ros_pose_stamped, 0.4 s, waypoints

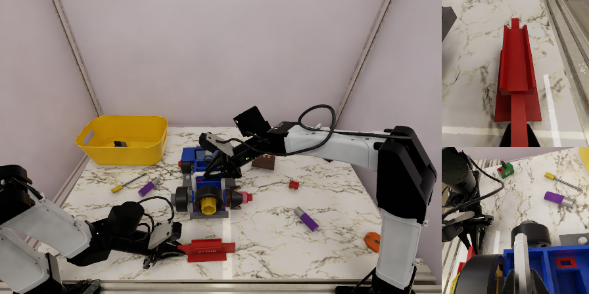R 269 32 180, -15 84 -52, 98 4 -20, 12. L 118 108 21, 5 -86 -50, -100 -5 0, 11. Camera -161 -1 647, 76 0 -65, 0 -100 1
right_pose: {position: {x: 0.2685, y: 0.0319, z: 0.1803}, orientation: {x: -0.638, y: -0.595, z: -0.268, w: 0.409}}
right_gripper: {position: 0.0124}
left_pose: {position: {x: 0.1180, y: 0.1082, z: 0.0214}, orientation: {x: 0.629, y: -0.596, z: 0.362, w: 0.344}}
left_gripper: {position: 0.0108}

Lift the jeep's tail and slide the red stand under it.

right_pose: {position: {x: 0.2794, y: 0.0348, z: 0.1975}, orientation: {x: -0.630, y: -0.591, z: -0.273, w: 0.424}}
right_gripper: {position: 0.0000}
left_pose: {position: {x: 0.1182, y: 0.1082, z: 0.0212}, orientation: {x: 0.629, y: -0.596, z: 0.362, w: 0.344}}
left_gripper: {position: 0.0000}
